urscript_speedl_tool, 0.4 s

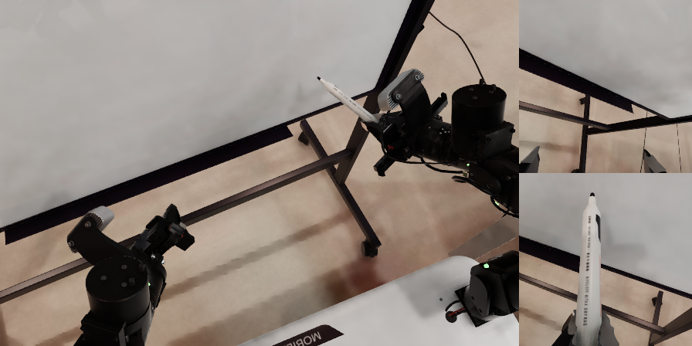R 183 632 378, -62 51 59, 69 1 72, 14. L -151 617 198, 4 50 87, 65 -67 36, 67. Camera 763, -1 91 41, 100 1 0

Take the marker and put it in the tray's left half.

speedl(in_tool([0.016, -0.113, 0.033, 0.19, -0.01, -0.12]), a=5) # right
rq_move(255) # right
speedl(in_tool([-0.024, 0.045, 0.023, -0.06, -0.15, -0.30]), a=5) # left
rq_move(82) # left
